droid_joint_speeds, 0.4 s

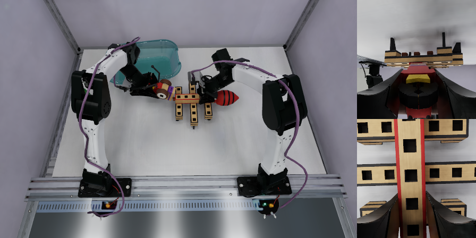R joints 20 113 83 -41 -40 -64, 364 -78 77, -1 69 -72, 100 1 0, 31. L joints -12 126 105 -70 29 -88, 388 110 97, -12 -47 -87, 97 -24 -1, 44. Camera -165 17 872, 48 0 -88, -1 -100 -1

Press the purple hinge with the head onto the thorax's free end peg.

[0.00, -0.03, 0.02, 0.11, -0.01, -0.01, 0.80, -0.02, -0.01, -0.11, -0.01, -0.06, 0.03, 0.66]
